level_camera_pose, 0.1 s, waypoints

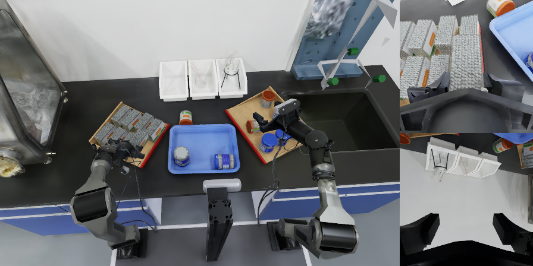R 236 684 548, -47 32 82, -87 1 -50, 84. L -297 907 537, 21 74 64, 90 11 -42, 45. Camera 1032, -1 83 55, 100 1 0
R559671387453532582413501450084 L426727384521574564590511458045

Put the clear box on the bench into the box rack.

R559671387453532582414501450085 L429730383527575560590502457028
